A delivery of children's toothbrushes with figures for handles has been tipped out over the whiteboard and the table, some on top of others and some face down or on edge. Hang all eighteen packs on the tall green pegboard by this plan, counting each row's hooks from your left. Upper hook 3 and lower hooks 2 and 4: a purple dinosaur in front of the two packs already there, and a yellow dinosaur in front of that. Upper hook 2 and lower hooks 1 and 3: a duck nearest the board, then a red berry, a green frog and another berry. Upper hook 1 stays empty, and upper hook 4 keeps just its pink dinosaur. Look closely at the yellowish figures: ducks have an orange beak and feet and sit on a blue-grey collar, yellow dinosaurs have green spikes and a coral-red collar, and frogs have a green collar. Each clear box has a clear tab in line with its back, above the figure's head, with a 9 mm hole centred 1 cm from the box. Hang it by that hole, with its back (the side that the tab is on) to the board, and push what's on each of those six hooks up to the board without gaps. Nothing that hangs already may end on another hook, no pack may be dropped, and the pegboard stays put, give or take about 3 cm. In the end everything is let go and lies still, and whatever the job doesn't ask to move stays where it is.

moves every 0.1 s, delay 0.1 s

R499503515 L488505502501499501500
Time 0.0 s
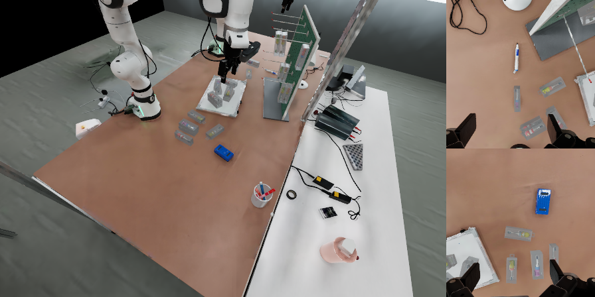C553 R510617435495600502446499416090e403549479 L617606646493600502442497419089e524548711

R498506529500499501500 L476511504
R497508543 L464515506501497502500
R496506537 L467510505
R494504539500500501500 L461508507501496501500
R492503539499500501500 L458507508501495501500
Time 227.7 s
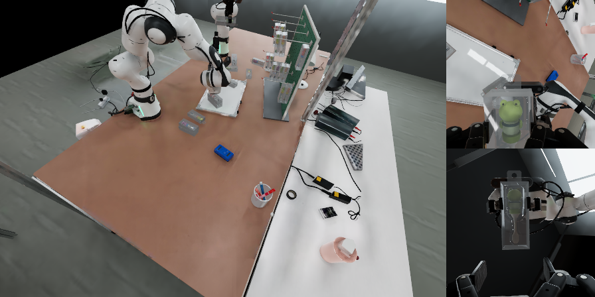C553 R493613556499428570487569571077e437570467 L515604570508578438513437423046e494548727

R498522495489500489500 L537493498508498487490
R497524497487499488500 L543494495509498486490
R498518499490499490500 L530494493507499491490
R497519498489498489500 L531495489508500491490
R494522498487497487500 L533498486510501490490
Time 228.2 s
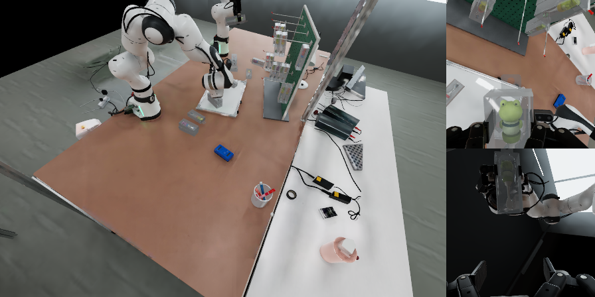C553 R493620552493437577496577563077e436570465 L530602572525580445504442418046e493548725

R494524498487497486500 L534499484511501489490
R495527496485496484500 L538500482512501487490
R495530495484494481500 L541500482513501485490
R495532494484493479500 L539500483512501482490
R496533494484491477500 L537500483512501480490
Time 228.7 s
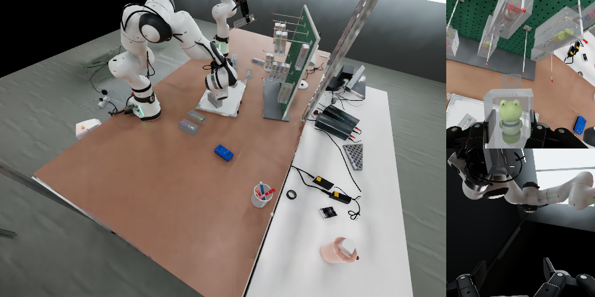C553 R490627549481453586508587549077e435569465 L546602573542580457494455411046e495548718

R497533495485490477500 L531500485510501479490
R497533496486489476500 L526500487510501479490
R497533497487489476500 L521499489508500478490
R498533497488488475500 L518499491507500478490
R499533496490488475500 L515498491506499477490
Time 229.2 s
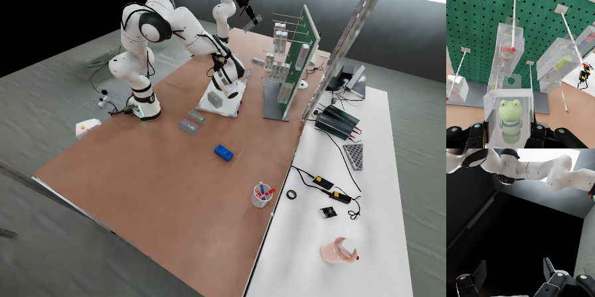C553 R488637545462476589527589535077e435568466 L558602572567567467483471406046e499548712

R500532495491488475500 L513499492506499477490
R501532494492488474500 L510501493506498477490
R501532493493488474500 L509503494505497478490
R502532492493488474500 L508505495506496478490
R502531492494488474500 L508506495506495479490
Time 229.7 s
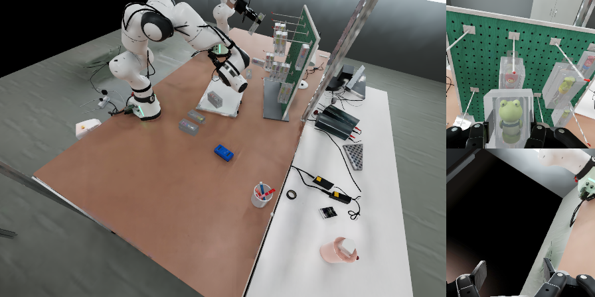C553 R487646542447501585549581530077e436568468 L564600574587542475479486403046e501548707

R502530492494489474500 L512507493507494480490
R502530492494489473500 L516509491508494481490
R502529491494489473500 L518515487506496489490
R502528491494489473500 L519521484504498497490
R503528491494490473500 L513518483
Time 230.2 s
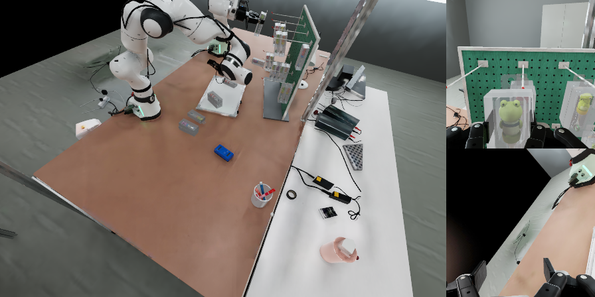C553 R487654538442525577569565531077e434566471 L570600576598516485485500401046e511550699

R502528491494490473500 L507511485500500503490
R499529491494491473500 L501505487
R497529491493491473500 L497502489
R496529490492491473500 L496502490
R495528490491491473500 L496503490
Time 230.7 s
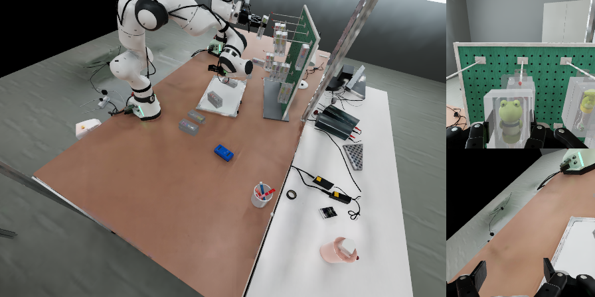C553 R490662534448549570584542534077e428561475 L573602574598516486486500401046e516551696

R495528490490491474500 L497504491
R495528490489491474500 L499505492
R495528489488490475500 L501505495
R496528489487490475500 L502503497
R496527489486490477500
